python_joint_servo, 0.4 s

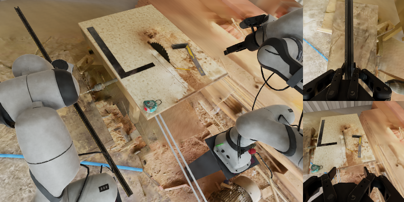R joints -5 -63 -6 -161 -2 127 -10, 354 -442 403, 49 -1 -87, 1 -100 2, 88. L joints -1 40 3 -113 39 172 -51, 683 383 9, 37 12 -92, 25 -97 -3, 30. Camera -75 253 992, 43 -30 -85, -39 -91 12
right.servo_j([-0.084, -1.104, -0.106, -2.808, -0.034, 2.212, -0.167])
right.gripper.move(0.088)
left.servo_j([-0.014, 0.692, 0.051, -1.970, 0.673, 3.009, -0.890])
left.gripper.move(0.030)

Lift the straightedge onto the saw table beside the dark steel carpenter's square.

left.servo_j([-0.007, 0.622, -0.030, -1.981, 0.617, 2.903, -0.851])
left.gripper.move(0.000)
